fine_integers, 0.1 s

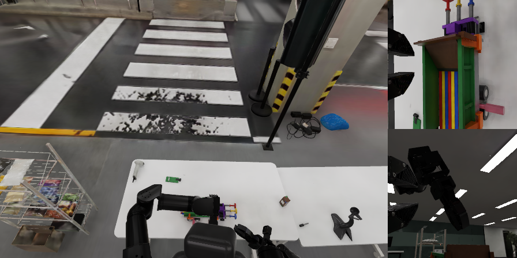R 266 -219 214, 47 79 39, 15 37 -92, 25. L 434 -76 203, 50 -3 -87, 5 100 0, 26. Camera -95 78 1398, 69 -4 -72, -2 -100 3
26615,-21862,21392,-11257,3470,-4184,2496,43360,-7596,20317,664,26176,-198,2582

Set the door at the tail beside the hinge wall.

26612,-21855,21377,-11264,3470,-4180,2512,44926,-5426,20876,714,25970,-238,2618
